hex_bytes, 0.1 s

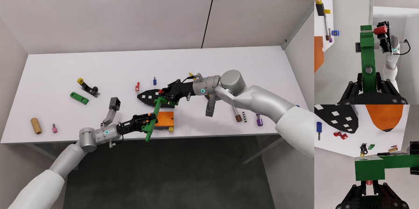R 18 681 411, -78 58 23, -29 -2 -96, 13. L -21 716 320, 95 -18 25, -21 -97 9, 26. Camera 867, -1 88 47, 100 1 0

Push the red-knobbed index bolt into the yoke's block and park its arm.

80080180E809864807FFF800800800800800800FFF
